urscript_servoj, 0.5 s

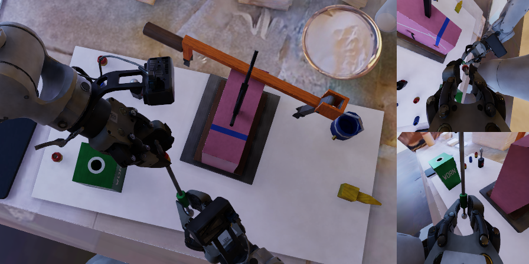R joints -19 -50 -38 -116 -20 25 -24, 248 61 73, 38 87 -30, 87 -45 -19, 17. L joints 50 -23 -43 -119 -8 -21 -55, 295 111 188, -5 -77 -64, -78 -37 51, 14. Camera 222 25 864, 18 7 -98, 36 -93 0
servoj([-0.3339, -0.8807, -0.6662, -2.0265, -0.3519, 0.4307, -0.4220]) # right
rq_move(220) # right
servoj([0.8681, -0.3976, -0.7419, -2.0737, -0.1354, -0.3635, -0.9528]) # left
rq_move(225) # left

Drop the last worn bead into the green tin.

rq_move(255) # right
servoj([0.8084, -0.3303, -0.8798, -2.0541, -0.2957, -0.3984, -1.0986]) # left
rq_move(255) # left
